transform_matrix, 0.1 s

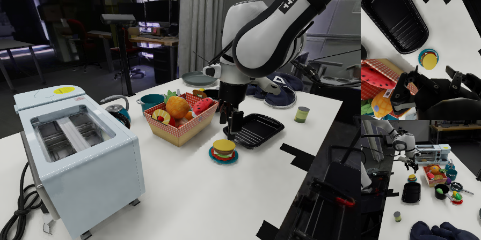R 473 -11 100, 0 0 -100, -72 69 0, 88. Camera 246 448 435, 59 -63 -51, -74 -68 -1
matrix: -0.694 -0.720 -0.001 0.473 -0.720 0.694 0.004 -0.011 -0.002 0.003 -1.000 0.100; gripper: 0.088

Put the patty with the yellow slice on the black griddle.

matrix: -0.695 -0.719 -0.007 0.473 -0.719 0.695 0.005 -0.010 0.001 0.008 -1.000 0.098
